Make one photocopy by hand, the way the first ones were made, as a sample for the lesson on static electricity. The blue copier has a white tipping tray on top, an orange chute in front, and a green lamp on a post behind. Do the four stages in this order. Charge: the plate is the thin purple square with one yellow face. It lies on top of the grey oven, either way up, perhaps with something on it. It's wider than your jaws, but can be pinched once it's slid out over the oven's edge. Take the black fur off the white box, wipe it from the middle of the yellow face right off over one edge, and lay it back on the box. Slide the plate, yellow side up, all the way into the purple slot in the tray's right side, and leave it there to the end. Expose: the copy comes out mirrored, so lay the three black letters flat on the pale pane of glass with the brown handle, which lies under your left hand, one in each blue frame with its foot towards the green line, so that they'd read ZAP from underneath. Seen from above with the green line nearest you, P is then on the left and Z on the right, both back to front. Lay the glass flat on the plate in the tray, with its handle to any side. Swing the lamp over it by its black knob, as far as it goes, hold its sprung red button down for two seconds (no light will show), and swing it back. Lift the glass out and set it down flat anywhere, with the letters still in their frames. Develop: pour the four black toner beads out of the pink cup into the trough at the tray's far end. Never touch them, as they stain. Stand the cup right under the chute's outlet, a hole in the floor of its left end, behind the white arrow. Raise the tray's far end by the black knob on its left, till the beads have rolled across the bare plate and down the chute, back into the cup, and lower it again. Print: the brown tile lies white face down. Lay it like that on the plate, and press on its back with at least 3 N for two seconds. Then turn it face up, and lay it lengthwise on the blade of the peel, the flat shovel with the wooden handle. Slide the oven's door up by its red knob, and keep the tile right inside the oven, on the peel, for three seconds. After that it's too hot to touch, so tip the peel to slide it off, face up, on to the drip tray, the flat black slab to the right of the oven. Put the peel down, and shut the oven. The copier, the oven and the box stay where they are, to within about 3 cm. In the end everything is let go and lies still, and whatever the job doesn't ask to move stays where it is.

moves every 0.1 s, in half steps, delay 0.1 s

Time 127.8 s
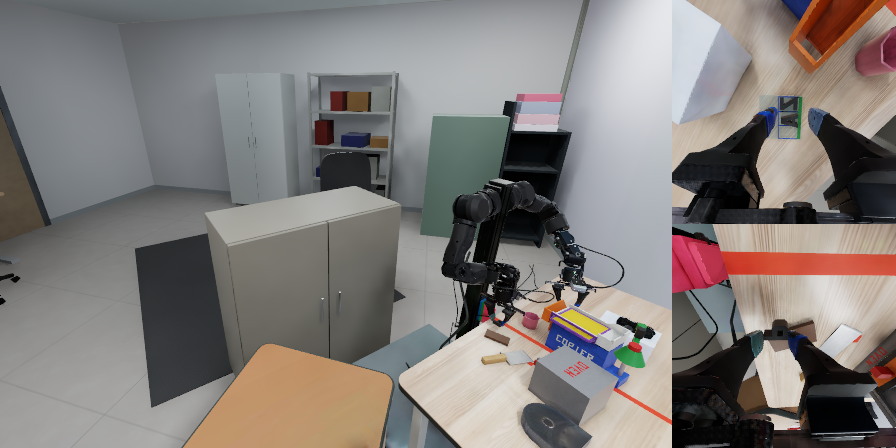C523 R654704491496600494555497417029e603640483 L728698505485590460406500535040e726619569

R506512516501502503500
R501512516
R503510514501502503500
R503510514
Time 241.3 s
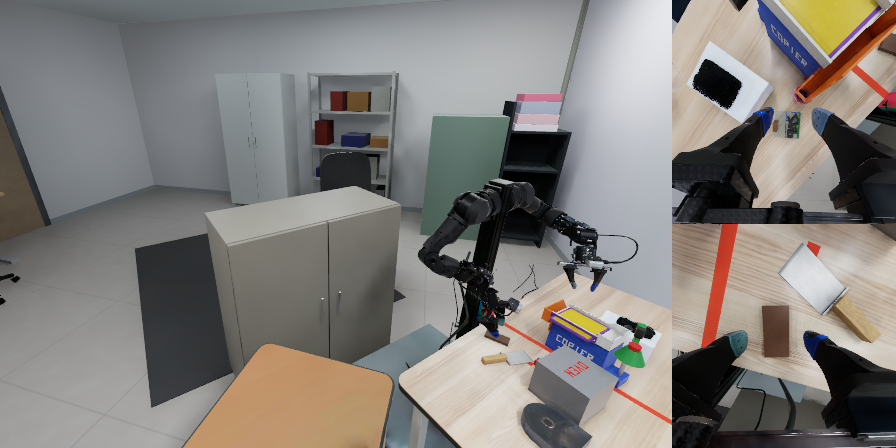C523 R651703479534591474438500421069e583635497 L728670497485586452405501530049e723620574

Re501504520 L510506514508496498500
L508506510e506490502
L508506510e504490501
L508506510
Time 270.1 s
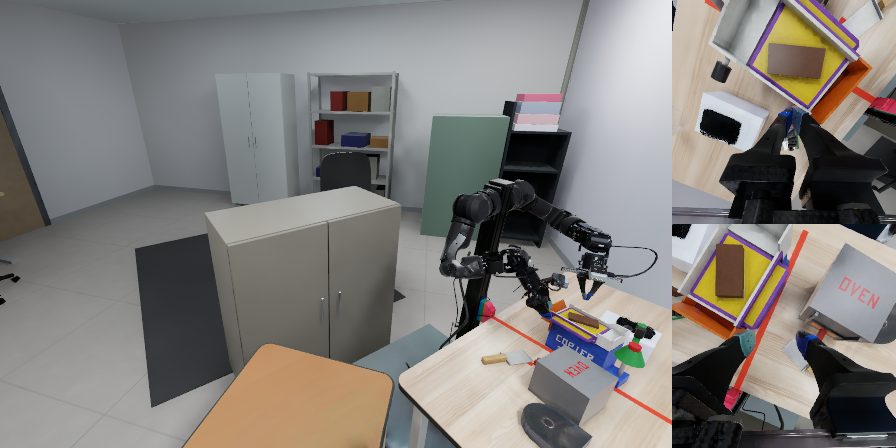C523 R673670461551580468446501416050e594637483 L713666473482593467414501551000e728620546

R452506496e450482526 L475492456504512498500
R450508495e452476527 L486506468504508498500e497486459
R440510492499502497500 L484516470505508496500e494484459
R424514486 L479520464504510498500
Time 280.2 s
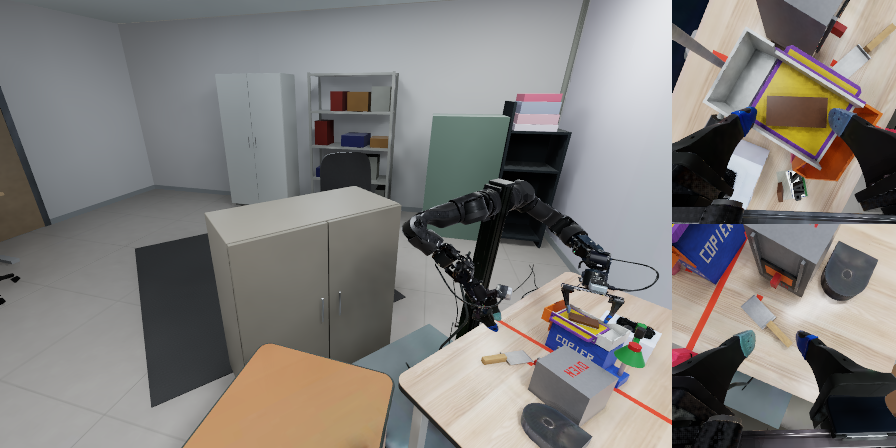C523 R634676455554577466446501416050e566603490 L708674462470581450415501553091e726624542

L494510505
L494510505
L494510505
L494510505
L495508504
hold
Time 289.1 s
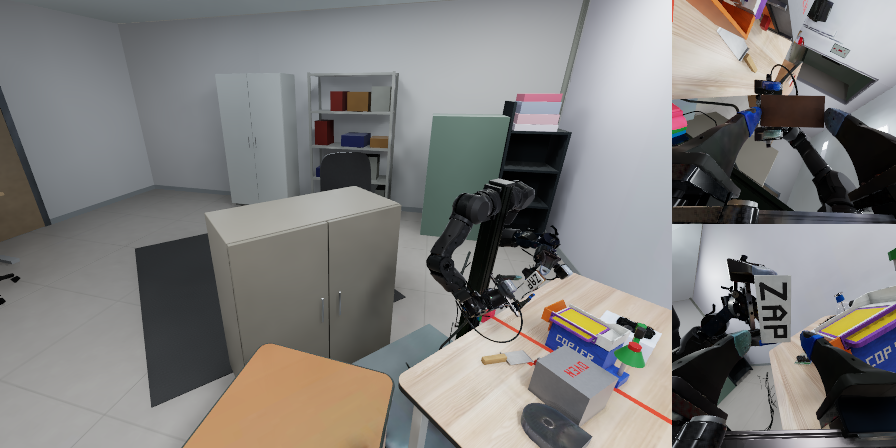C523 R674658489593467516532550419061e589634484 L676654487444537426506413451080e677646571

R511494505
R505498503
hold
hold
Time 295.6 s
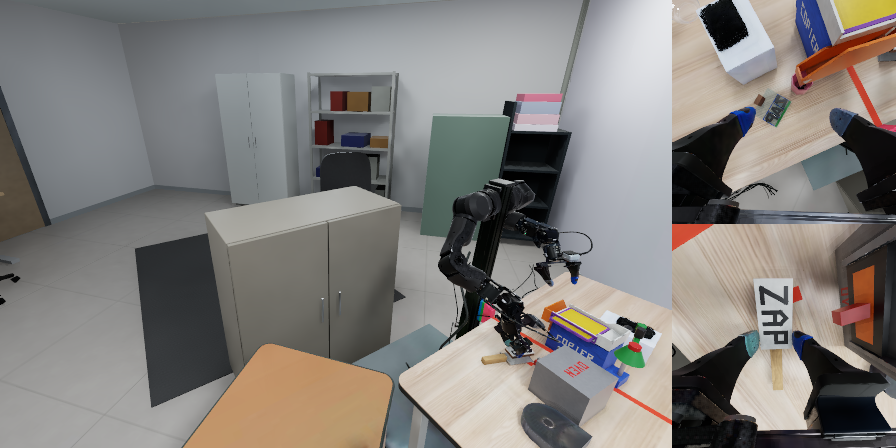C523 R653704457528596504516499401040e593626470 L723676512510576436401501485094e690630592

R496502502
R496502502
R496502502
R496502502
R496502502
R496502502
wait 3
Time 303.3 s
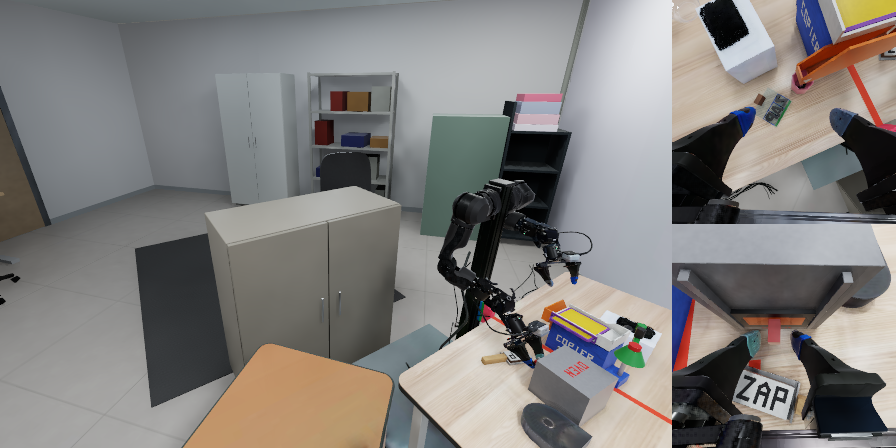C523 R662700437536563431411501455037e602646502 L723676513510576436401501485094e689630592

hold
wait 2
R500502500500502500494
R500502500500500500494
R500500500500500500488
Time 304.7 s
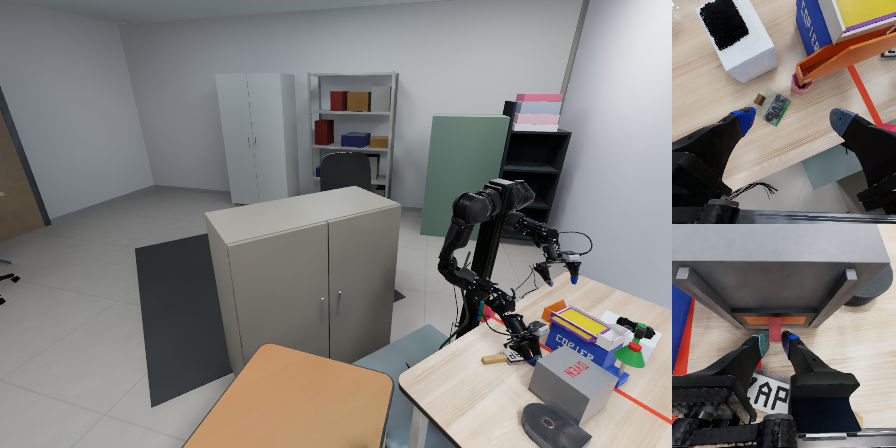C523 R662701438535564432411501455014e603646502 L723676513510576436401501485094e689630592

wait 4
R501492498
R501488498
R500480500
R500474500
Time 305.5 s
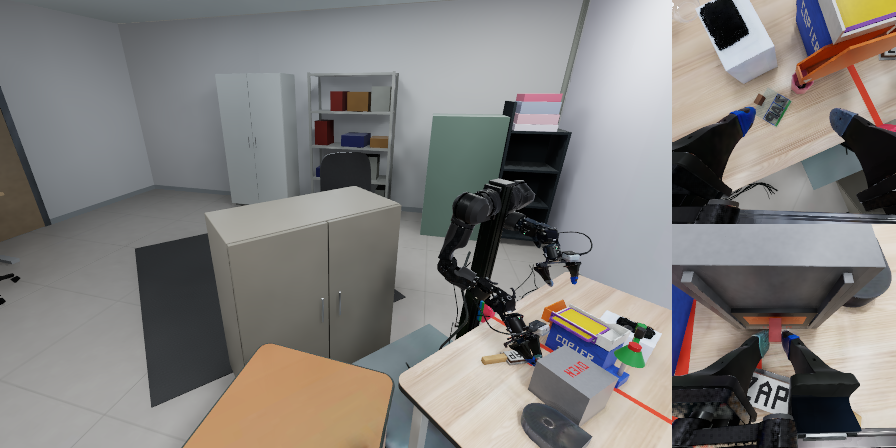C523 R662699438536564432411501454014e602646502 L723676513510576436401501485094e689630592

R503466499
R501464498e496500512
R501460498e499500516
R498462499
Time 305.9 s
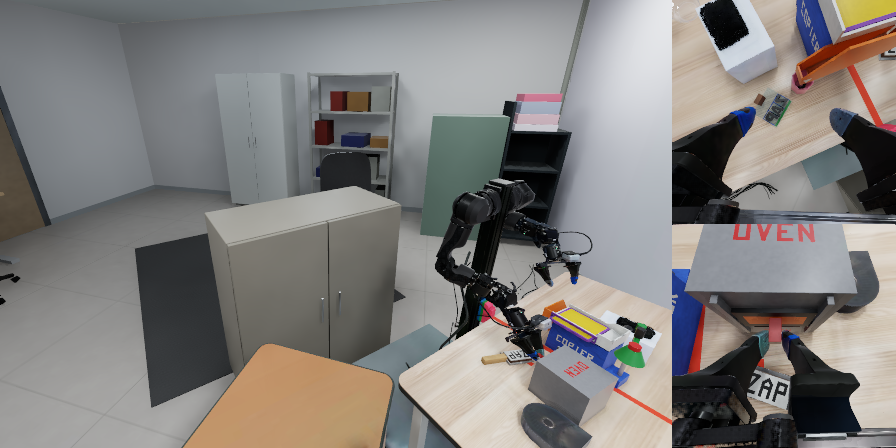C523 R662693438536564432411501454014e600646503 L723676513510576436401501485094e689630592

R499476497
R502490501
R502496501
R502496501
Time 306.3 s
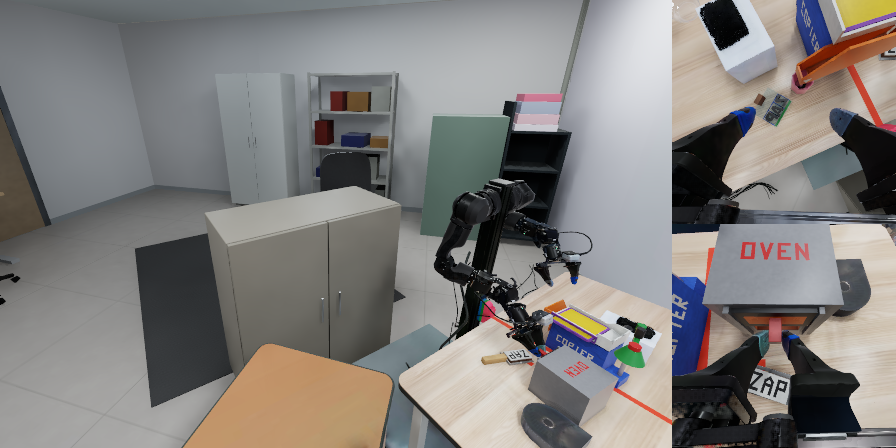C523 R662691438536564432411501454014e600646504 L723676513510576436401501485094e689630592

R500496500
R502496501
R502496501
R503496499
R501496498
R500496500
R503496499
R503496499
R500496500
R501496498501502498530
R503496499501502498530
R500498500500500500520
hold
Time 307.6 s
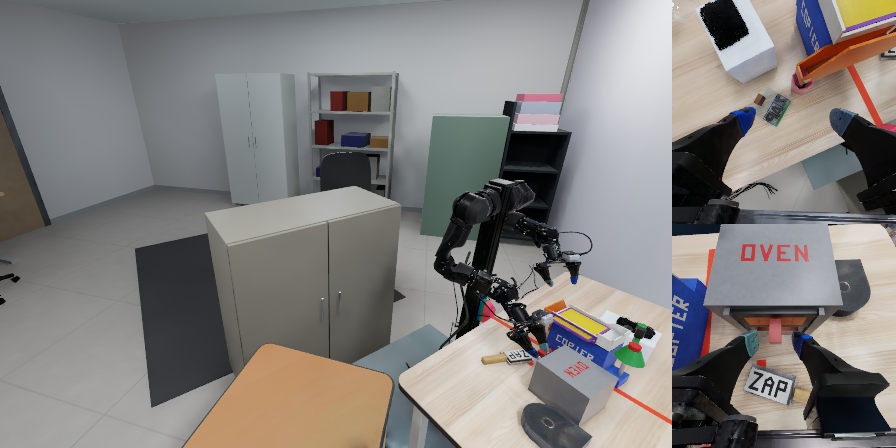C523 R662690438536564432411501455042e600645504 L723676513510576436401501485094e689630592

hold
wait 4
R495492507
R493486514
R480480525
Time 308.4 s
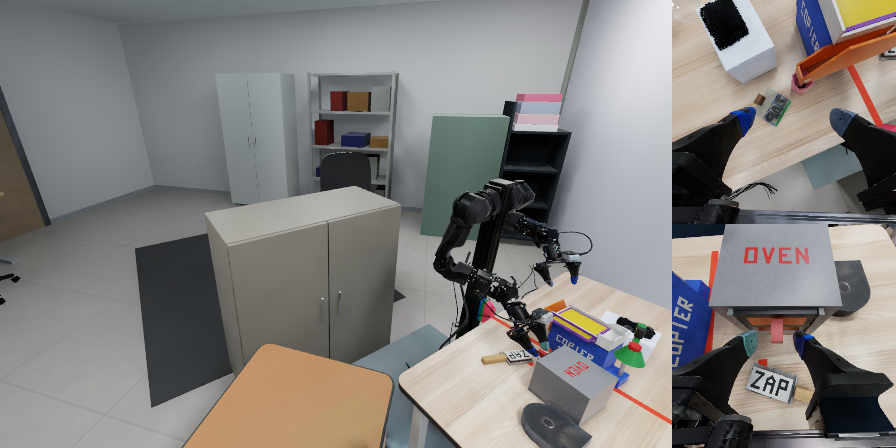C523 R662688439536564432411502454043e598645506 L723676513510576436401501485094e689630592

R471476536500496500500e467488540
R454500534500484500500e451478536
R443524526500474500500
R439534518501476506500
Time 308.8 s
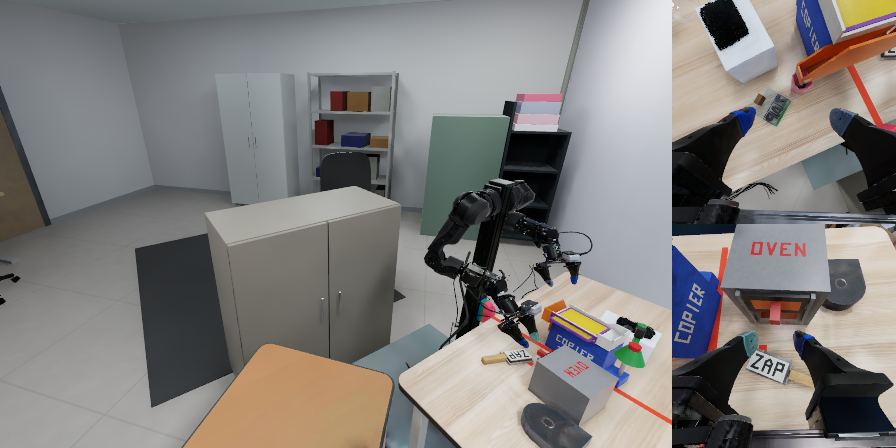C523 R655688446544563436417503445043e590641510 L723676513510576436401501485094e689630592

R441536518501472506500
R443536519501466503500
R456528511499480504500
R468520507499478504500
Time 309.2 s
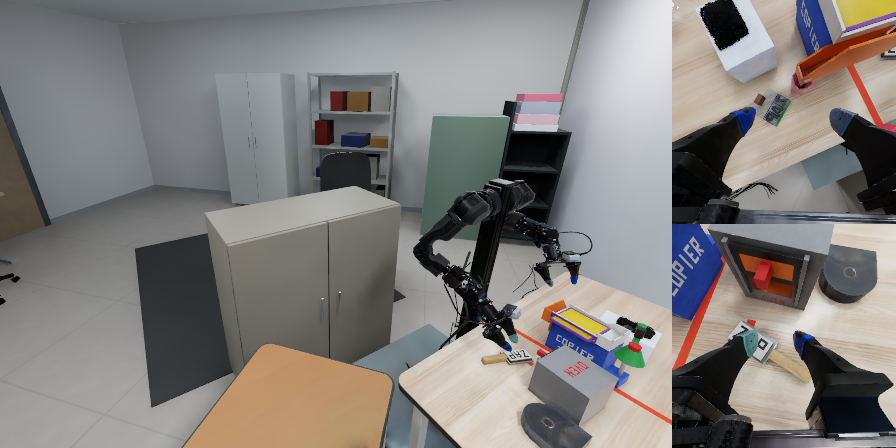C523 R644694449553565445428500430043e580634508 L723676513510576436401501485094e689630592

R478516511502466501500
R468520507501462506500
R476516503501462503500
R483512500501462503500
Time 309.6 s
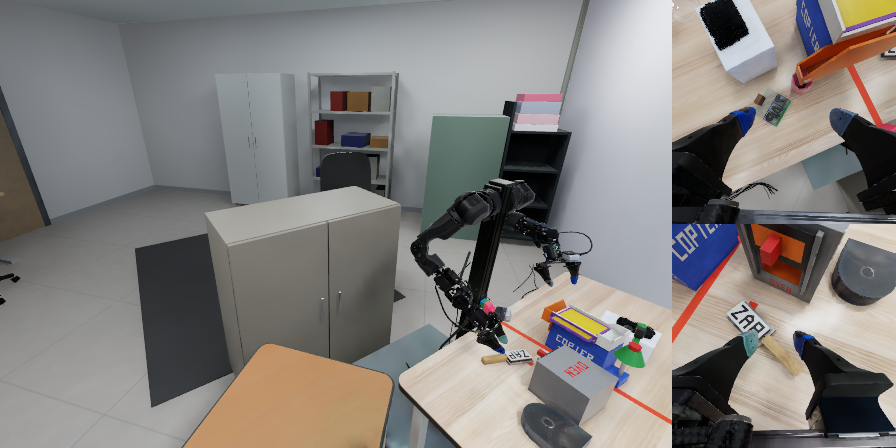C523 R641696452566565462449502414043e576630503 L723676513510576436401501485094e689630592

R487508501499462504500
R488508499498462503500
R488508499499460502500
R487508498501462503500
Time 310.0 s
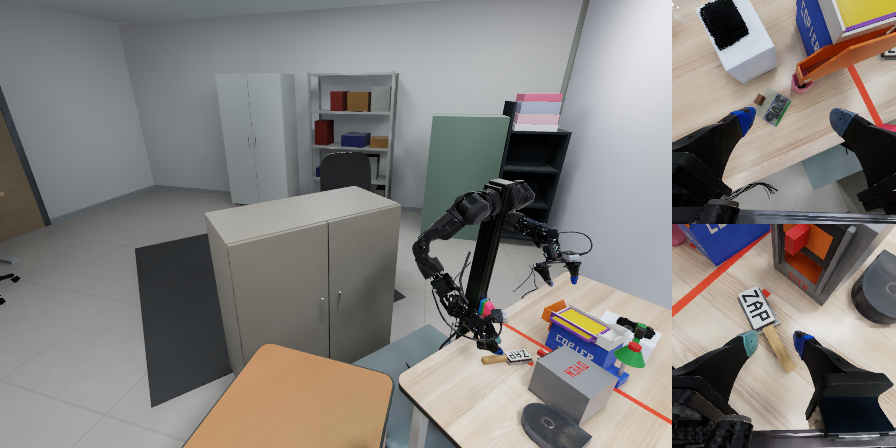C523 R639698453574565483476501403043e576628495 L723676513510576436401501485094e689630592

R488506496501462503500
R490506498499462502500
R488508496499462502500e518490447
R491512496501474503500e517490454
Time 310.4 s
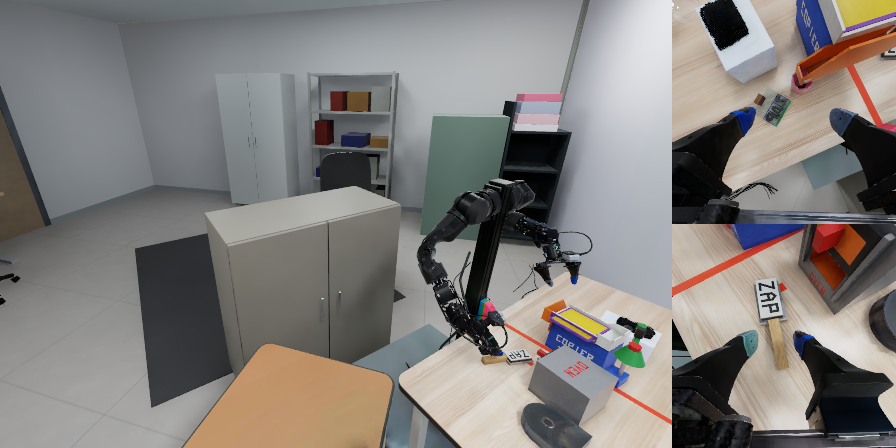C523 R637699455576565504505501400043e578627487 L723676513510576436401501485094e689630592

R490516493499486504500
R495516497499490502500
R497514498500490500500
R498514499500490500500
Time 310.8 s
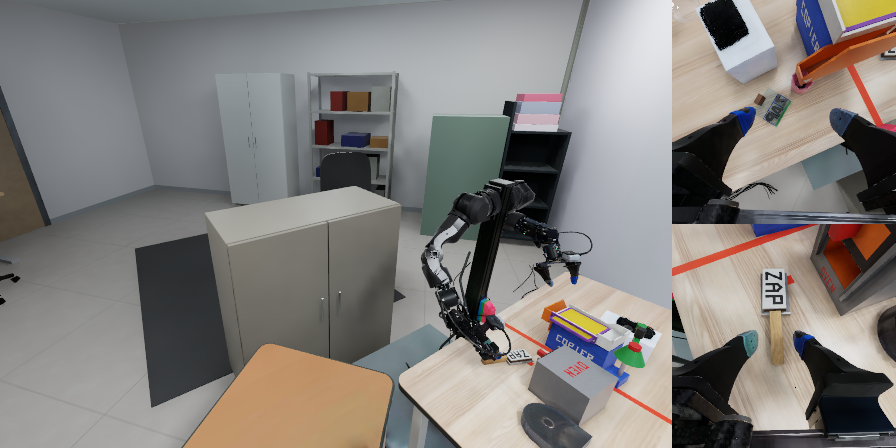C523 R636702454574567511515501401043e582627482 L723676513510576436401501485094e689630592

R499510497e512496479
R501504496e507492483
R498502496
R497500493
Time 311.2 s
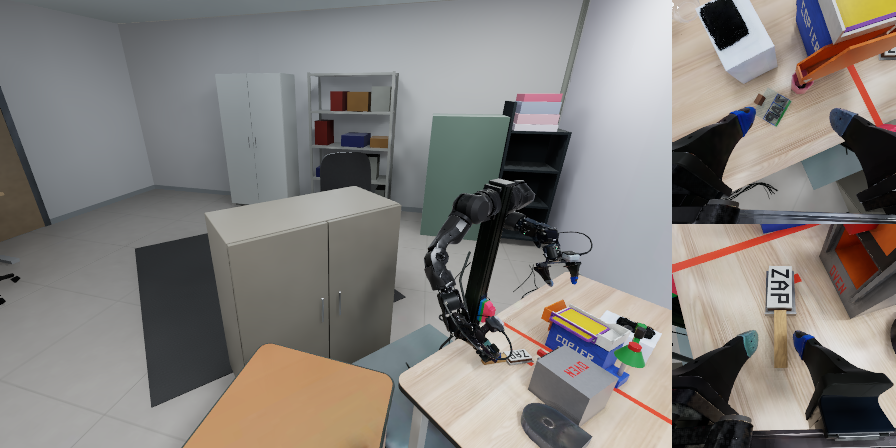C523 R636703455573567514517502401043e583627480 L723676513510576436401501485094e689630592

R499498494
R499498497
R499500497
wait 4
R499504497500500500494
R501508496500498500494
R501516496
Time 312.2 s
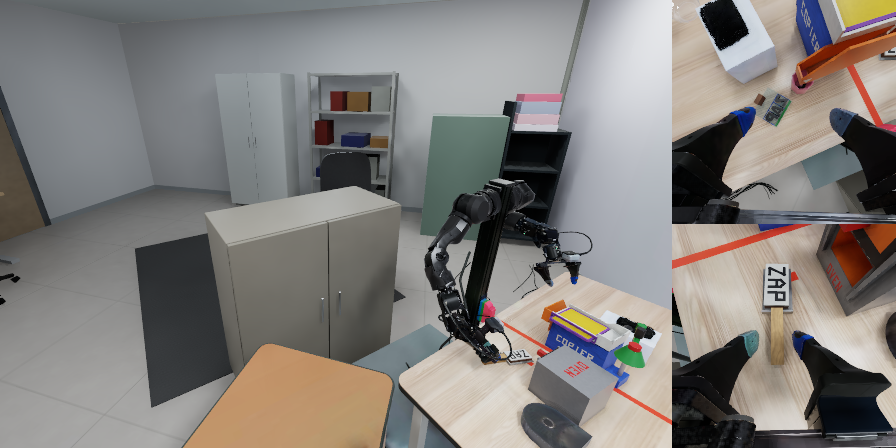C523 R635704454573567514517501402038e584627479 L723676513510576436401501485094e689630592

R502518497
R499514497
R499512497e511500488
R499514497e514500487
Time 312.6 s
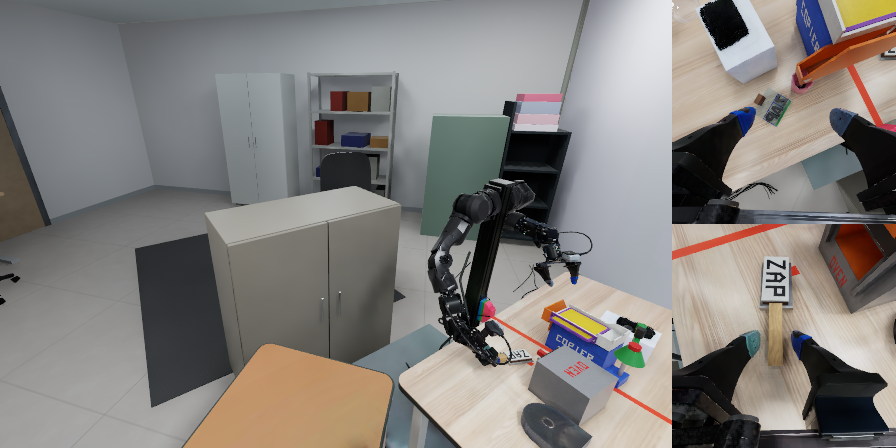C523 R635707454573567514517501402038e587629478 L723676513510576436401501485094e689630592

R498516499
R499514497
R501508498
hold
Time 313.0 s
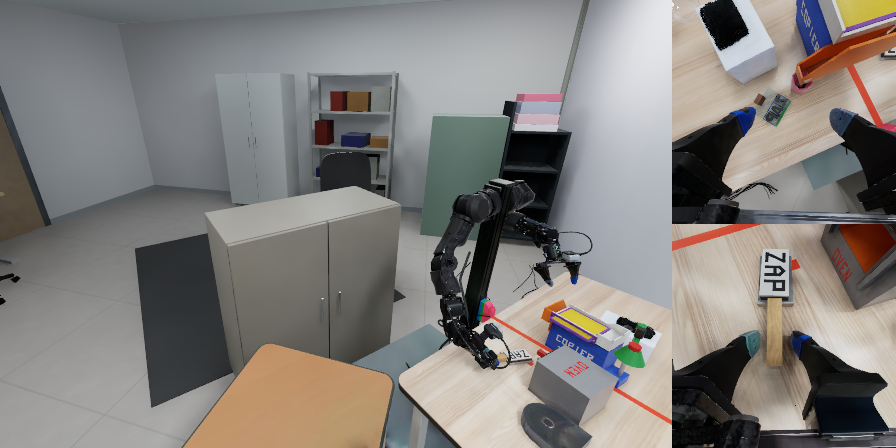C523 R635709454573567514517501402038e590630477 L723676513510576436401501485094e689630592

hold
hold
R501500498499500502495
R501500498499500502495
R502498501498500499494
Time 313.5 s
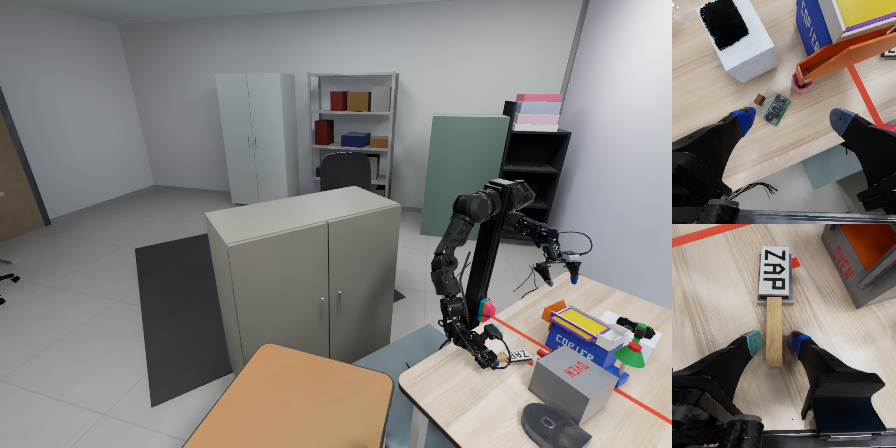C523 R636710454573567514518501402034e590630477 L723676513510576436401501485094e689630592

R500498500501500498494
R500500500501500498494
R497502501500502500494
R500500500500500500494
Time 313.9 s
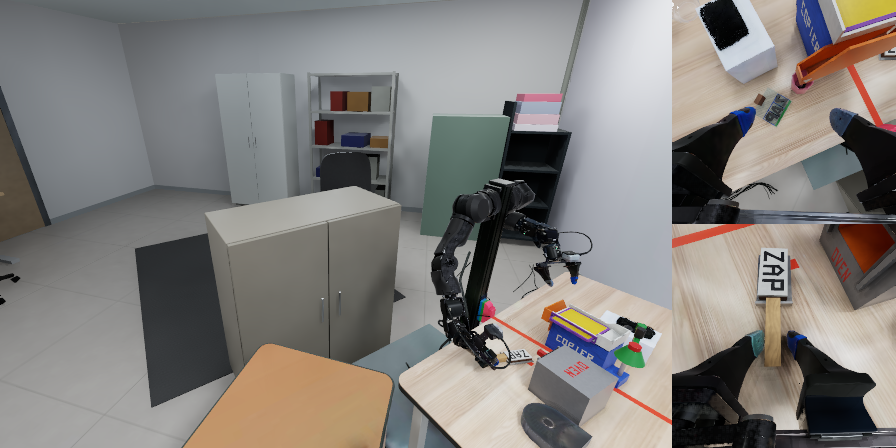C523 R635709453573567513517500402026e590630477 L723676513510576436401501485094e689630592

R500498500500500500494
R499500502500500500494
R499500502502500501494
R499500502502500501494
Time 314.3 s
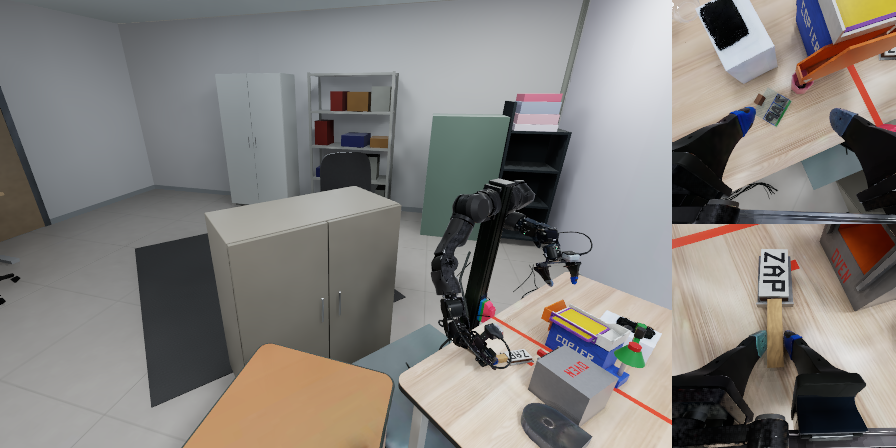C523 R636709453573567513518500402018e590630477 L723676513510576436401501485094e689630592

R499500502500500500494
R499500502500500500495
R499500502500500500495
R499500502500500500507
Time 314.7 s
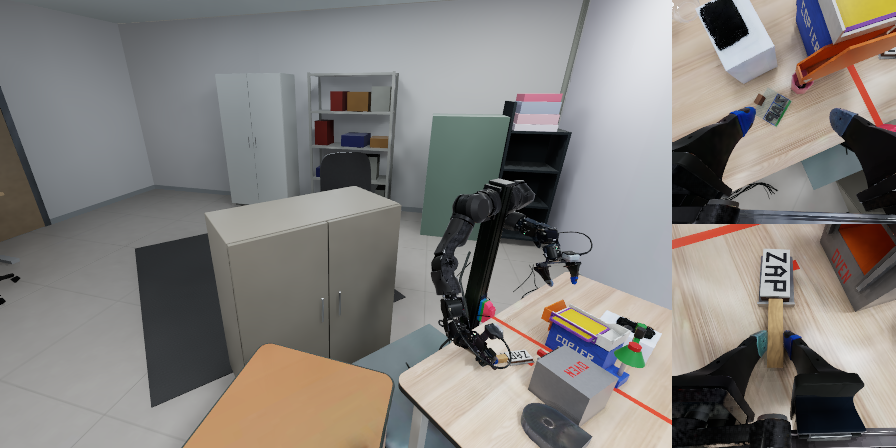C523 R636709453573567514518500402018e590630477 L723676513510576436401501485094e689630592

hold
hold
hold
R499496502502500501490
R499490502
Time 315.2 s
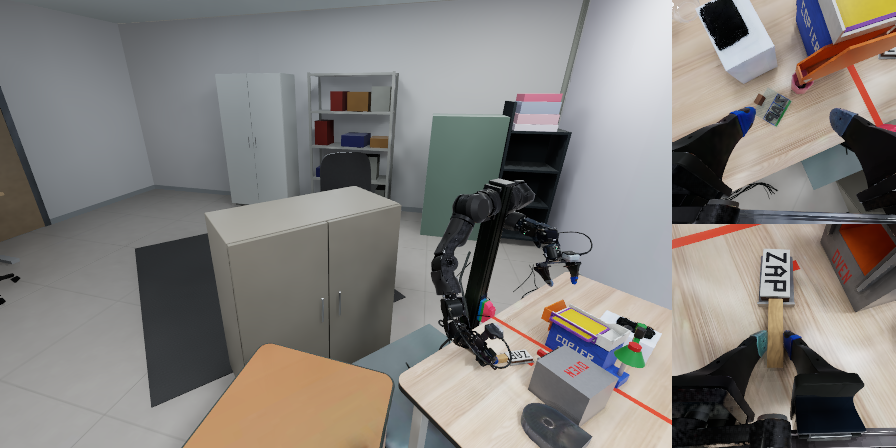C523 R636709453573567514518500402018e589630477 L723676513510576436401501485094e689630592

R500476500
R500464500
R512456511501508496490
R520456524501516496490
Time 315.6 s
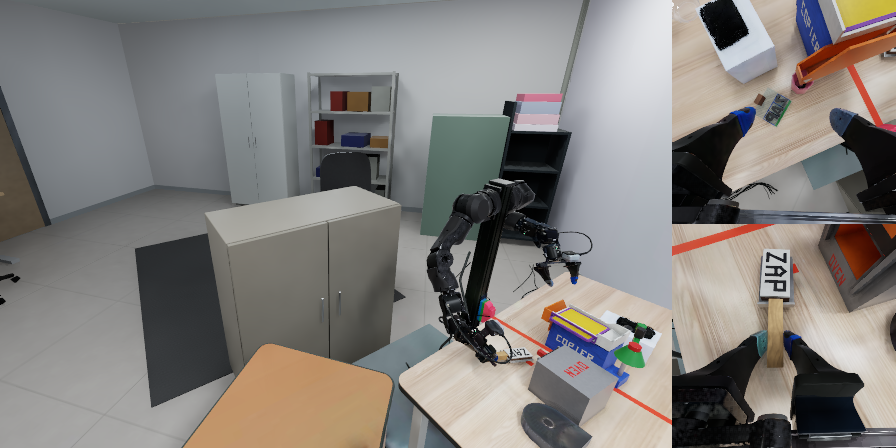C523 R635704453572569511515500401018e584625478 L723676513510576436401501485094e689630592

R531470543501524496490e459464513
R536484549501530496490e470476516
R533494557504532498490
R526494550504536498490
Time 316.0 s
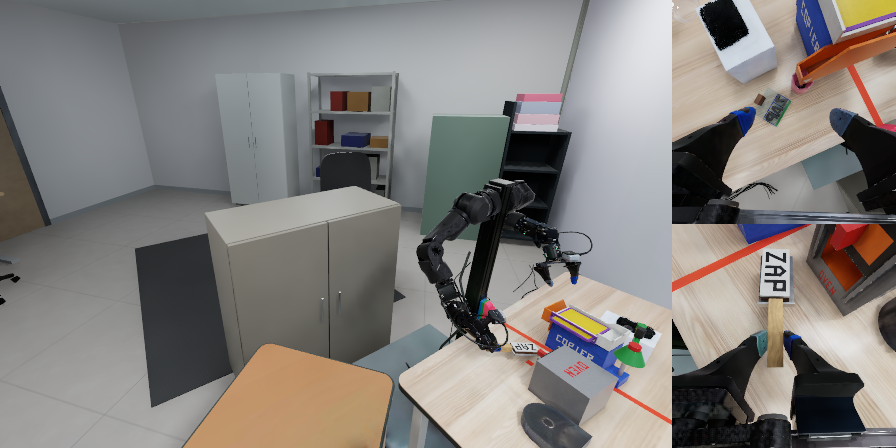C523 R640701461573569495493500400018e577621481 L723676513510576436401501485094e689630592

R524490532501538496490
R519492525501536496490
R517494521502536497490
R514494515502538497490
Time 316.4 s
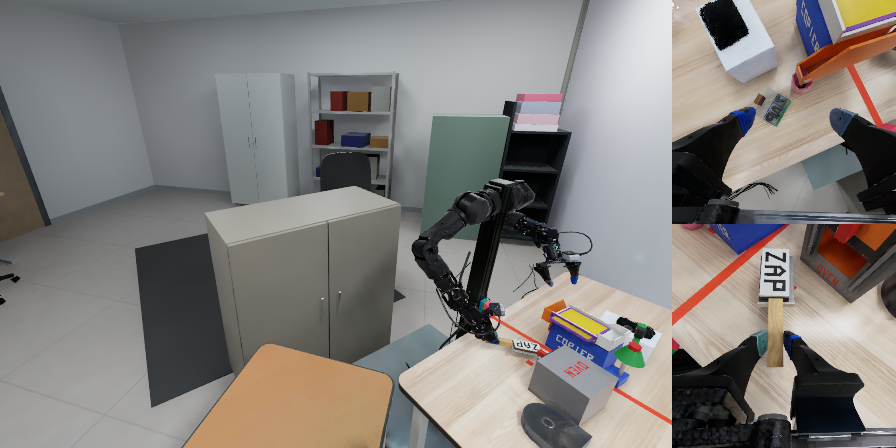C523 R643700466569568475466499406018e575622487 L723676513510576436401501485094e689630592

R513494509501540496490
R509496508499538497490
R509496508501538498490
R507496507501538498490
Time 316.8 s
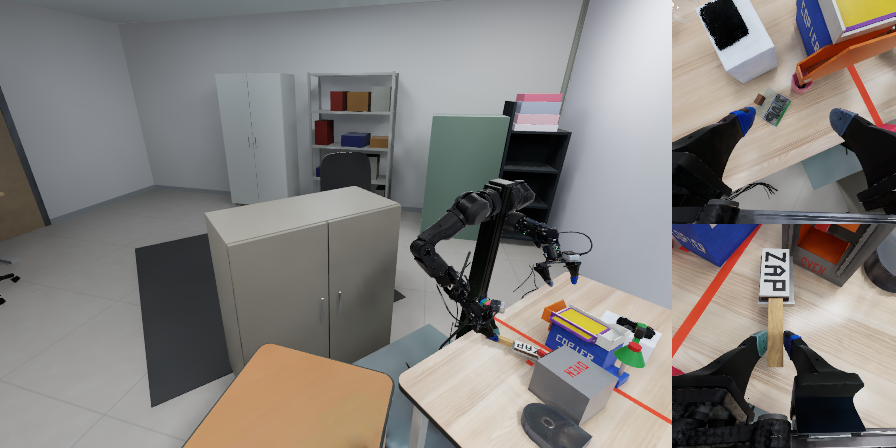C523 R644700467559568456441499419018e575626493 L723676513510576436401501485094e689630592

R510496507501538496490
R508496506499540497490e515532559
R507496505499540497490e521532568
R505496506499540497490
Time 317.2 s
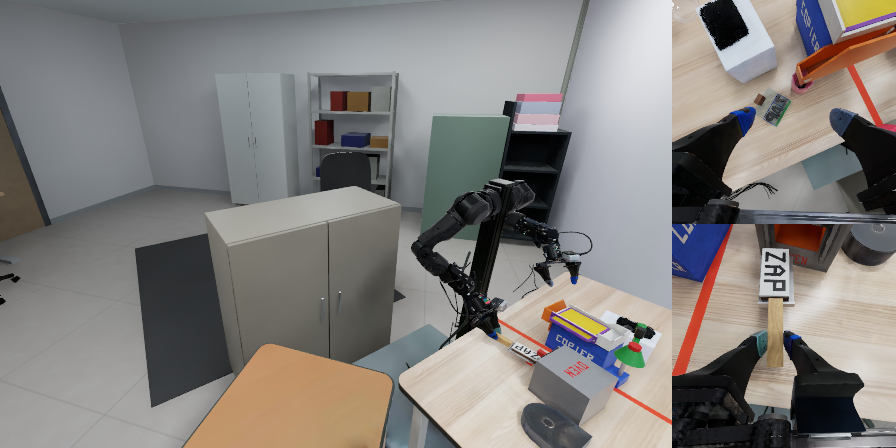C523 R645700469545568442421500439018e578632502 L723676513510576436401501485094e689630592

R507496497499528497490
R511496491499516497490
R508498481498512499490e519514533
R512496479498512499490e523516538
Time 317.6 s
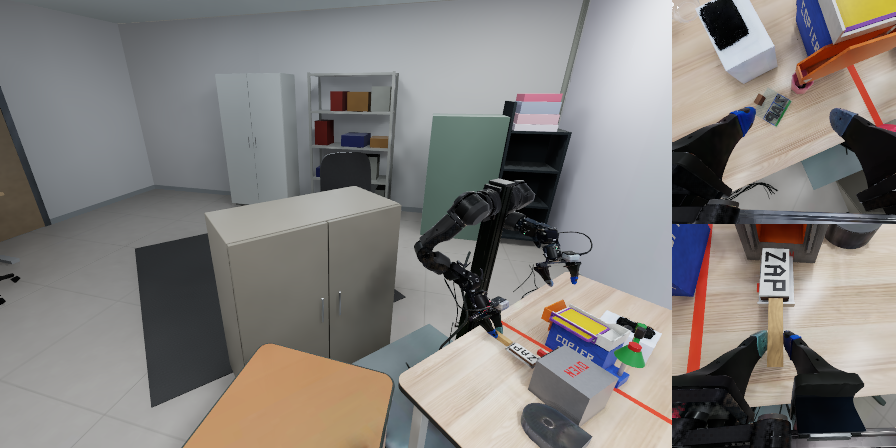C523 R646700468536568436413500451018e582636509 L723676513510576436401501485094e689630592

R506498487498510499490
R501500496
R501498496
R501496496
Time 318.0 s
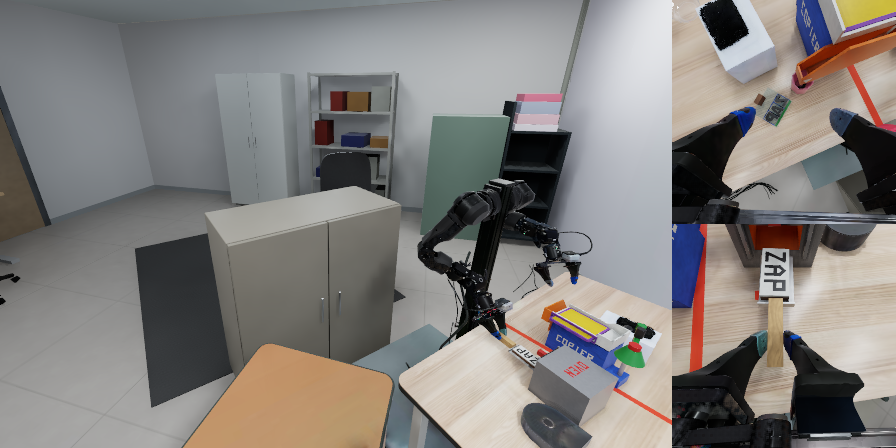C523 R647700467534568435411501455018e584637512 L723676513510576436401501485094e689630592

R501498496
R501498496
R501498496
R502496497
R502496497
R501498496
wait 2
R502498497
R502498497
R503496495
R505496493
R507496486497500498490
R512496476e515508520
R517496465e524514522
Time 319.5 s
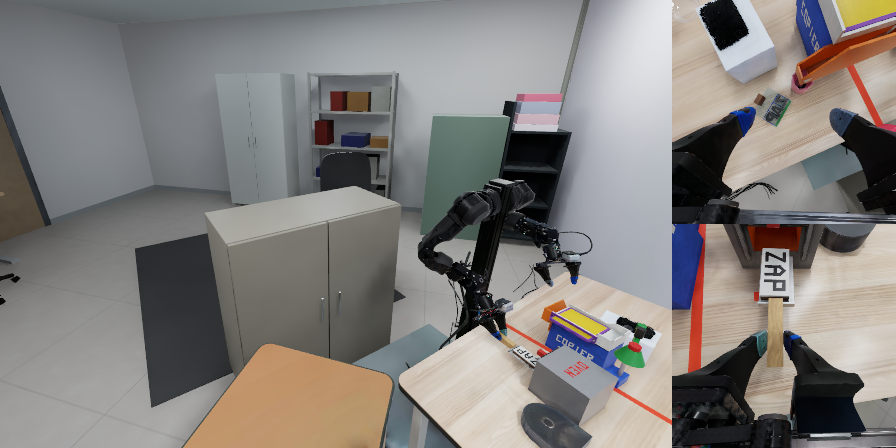C523 R649700464534566434411501454018e585638513 L723676513510576436401501485094e689630592

R517498465
R521500456
R530496443
R532494440e540522489
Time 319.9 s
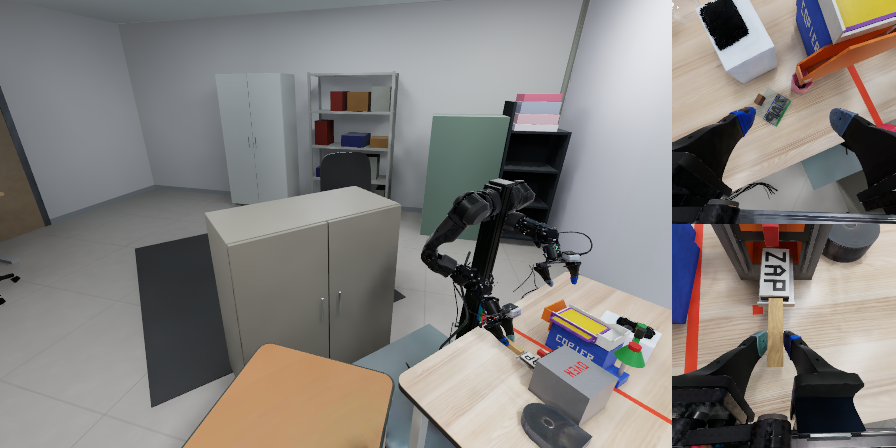C523 R652700457534567434411501455018e590641513 L723676513510576436401501485094e689630592

R532496444e543522494
R518498466
R517496465
R518500466
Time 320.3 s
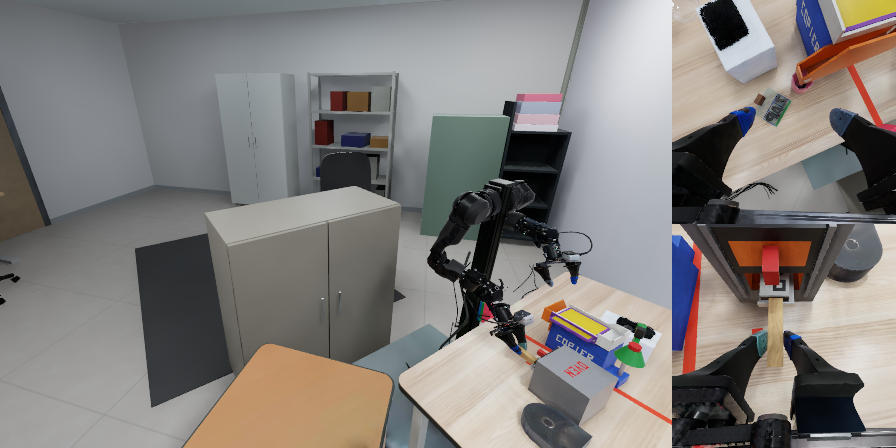C523 R656700449534567434410501455018e596644510 L723676513510576436401501485094e689630592

R522496462
R514496476e522508500
R511498481e521506505
R510500482
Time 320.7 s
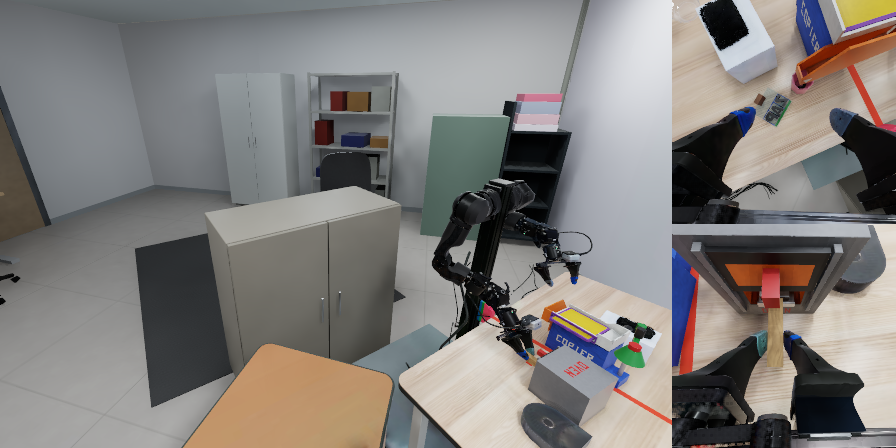C523 R659700444534566434411501455018e600646508 L723676513510576436401501485094e689630592

R511498481
R511496481
R511496484
R510496482
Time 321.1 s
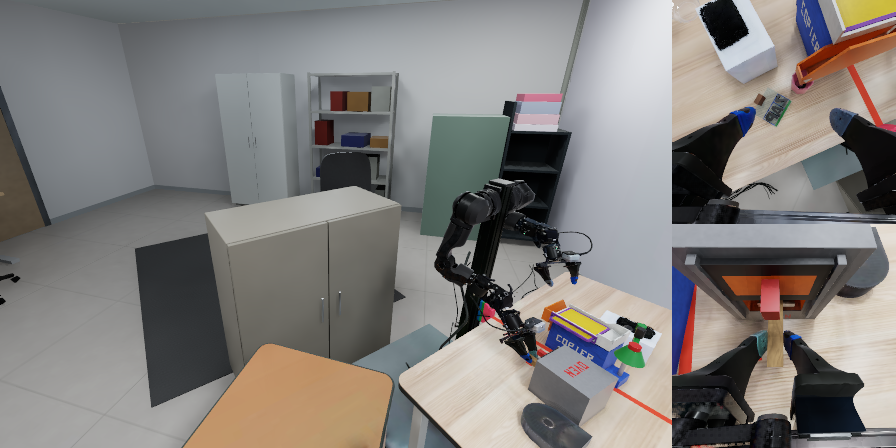C523 R660700441534567433410501456018e602646507 L723676513510576436401501485094e689630592

R511496484
R509496487
R506496495
R505496496
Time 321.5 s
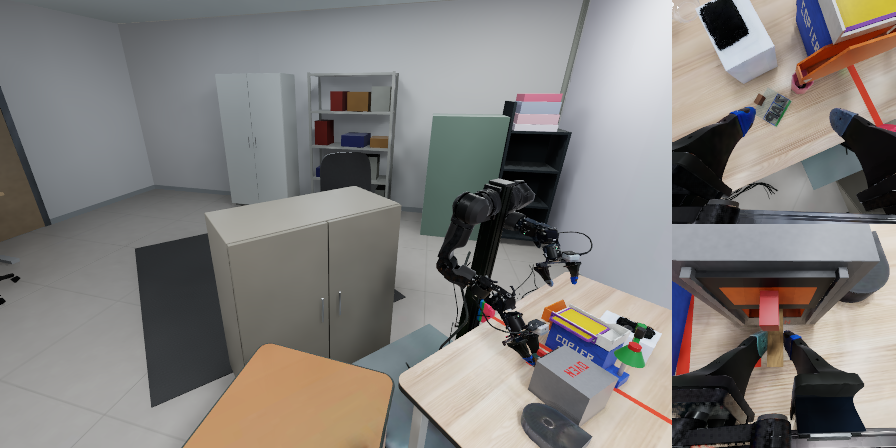C523 R661700439534567433410501456018e603647505 L723676513510576436401501485094e689630592

R505496496
R505496496
R505496496
R505496496
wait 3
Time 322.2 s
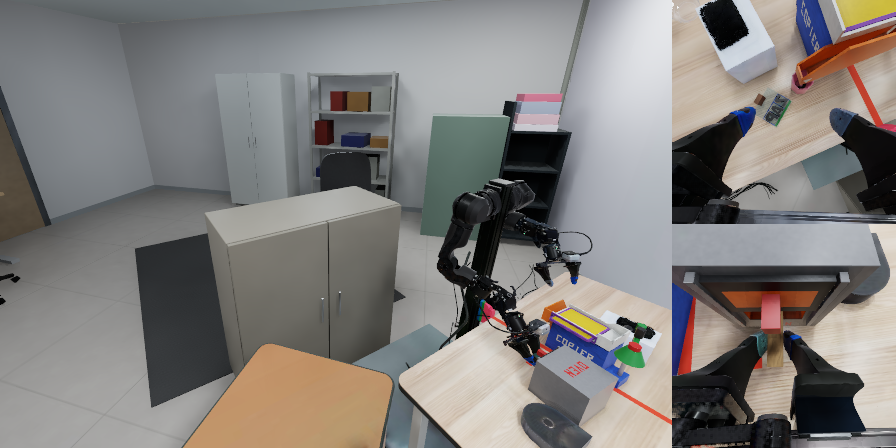C523 R662700439534566433410501455018e603647505 L723676513510576436401501485094e689630592

hold
hold
hold
hold
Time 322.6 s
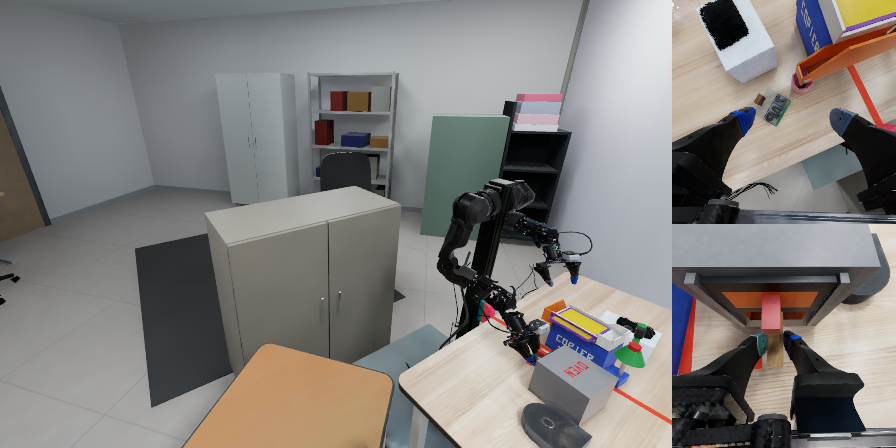C523 R662700439534566433410501455018e603647505 L723676513510576436401501485094e689630592

hold
hold
hold
hold
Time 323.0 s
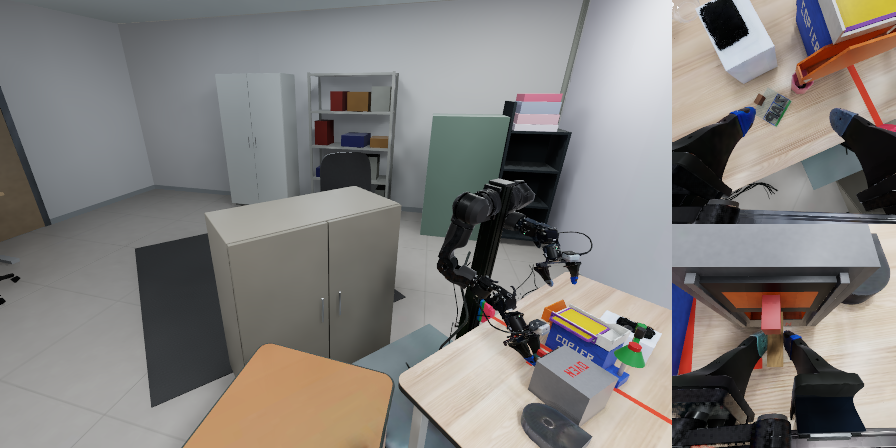C523 R662700439534566433410501455018e603647505 L723676513510576436401501485094e689630592

hold
hold
hold
hold
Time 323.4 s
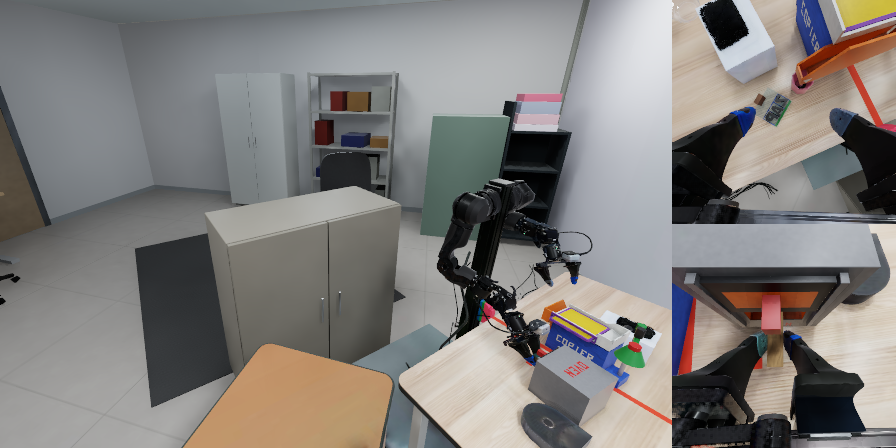C523 R662700439534566433410501455018e603647505 L723676513510576436401501485094e689630592

hold
hold
hold
hold
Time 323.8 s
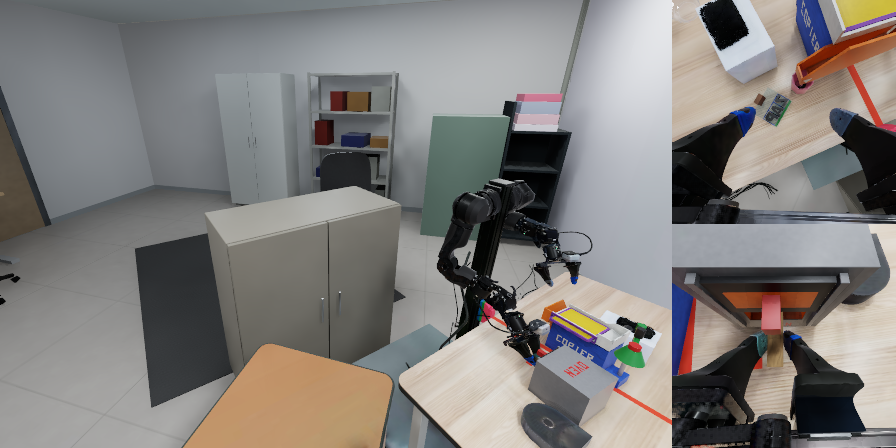C523 R662700439534566433410501455018e603647505 L723676513510576436401501485094e689630592

hold
hold
hold
hold
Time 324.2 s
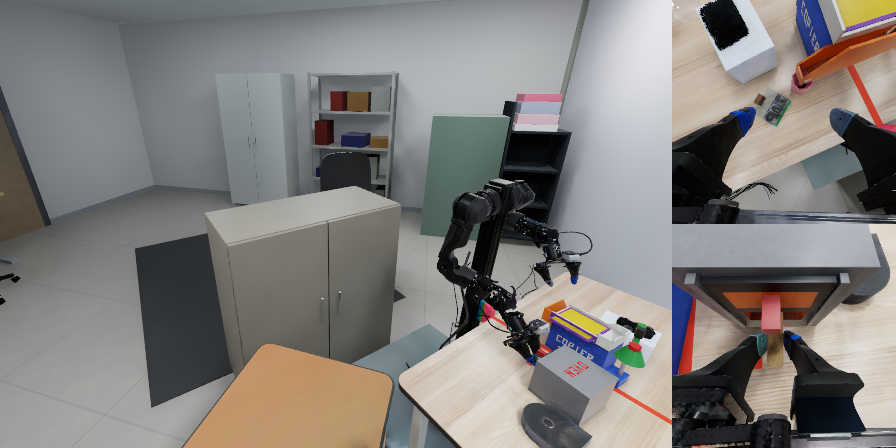C523 R662700439534566433410501455018e603647505 L723676513510576436401501485094e689630592

hold
hold
hold
hold
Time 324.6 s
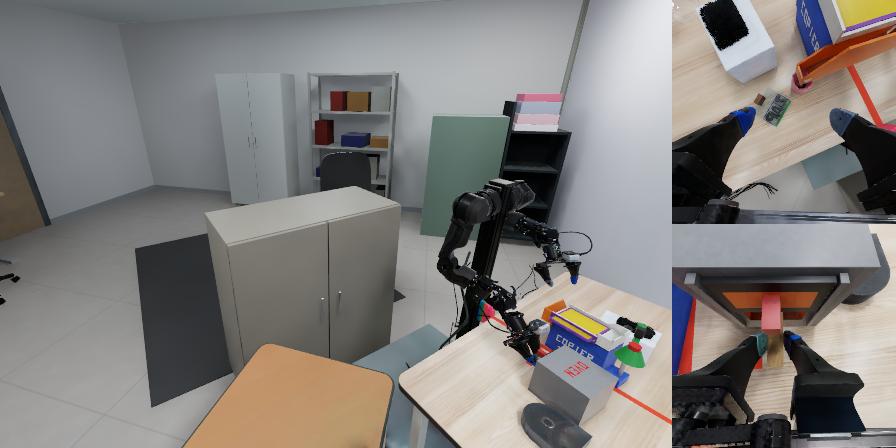C523 R662700439534566433410501455018e603647505 L723676513510576436401501485094e689630592

hold
hold
hold
hold
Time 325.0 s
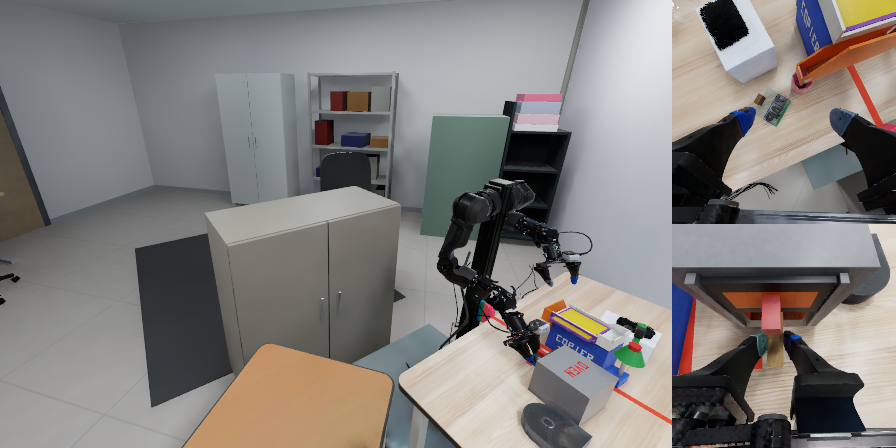C523 R662700439534566433410501455018e603647505 L723676513510576436401501485094e689630592

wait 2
R497500505
R493500510
R488500521
R483504532
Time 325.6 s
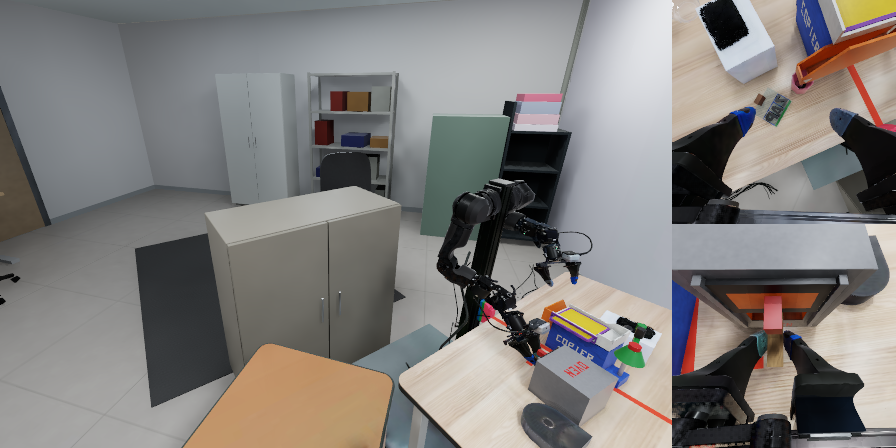C523 R662699440535566433411502455018e602646507 L723676513510576436401501485094e689630592

R474502545
R470500554
R467502558
R469502559e476482556
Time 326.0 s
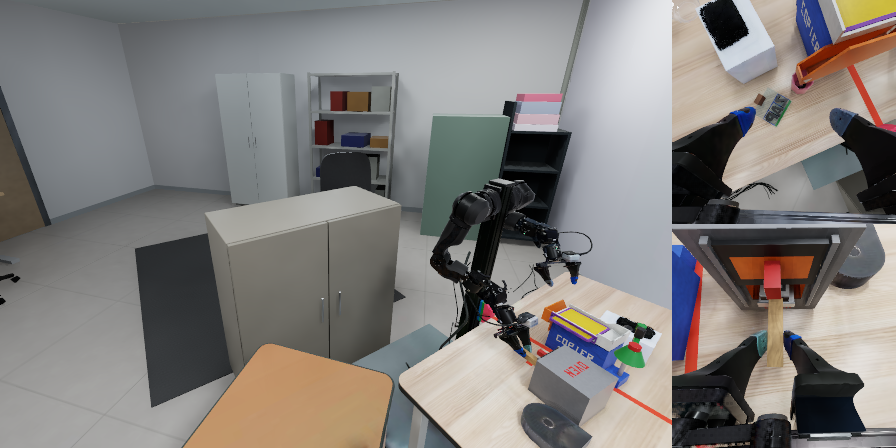C523 R656699449534566433410502456018e597644514 L723676513510576436401501485094e689630592

R468500560e477480557
R468502560
R469500559
R471500560
